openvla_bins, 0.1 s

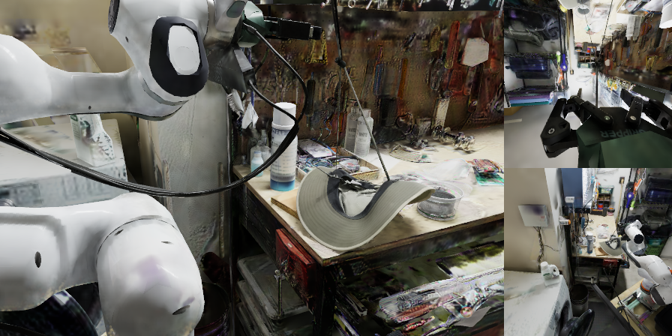R 98 -253 731, 85 -8 51, -51 -34 79, 88. Camera 504, 0 -93 -37

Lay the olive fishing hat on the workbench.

128 128 128 128 128 128 255
